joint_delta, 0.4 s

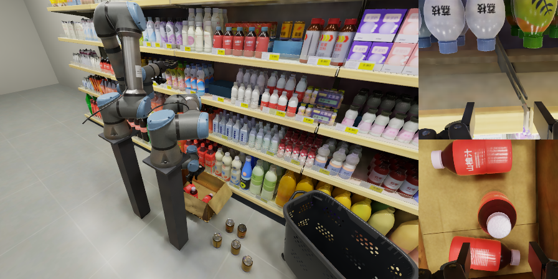R joints -46 -188 -111 28 90 135, 334 -63 237, 0 0 -100, -100 4 0, 55. L joints -57 -107 -149 81 60 177, 513 221 1051, 100 6 7, -6 100 0, 54. Camera -455 -775 1298, 69 49 -54, 58 -81 0

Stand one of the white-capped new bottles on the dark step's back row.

R503462544495501503499 L500500500500500500499
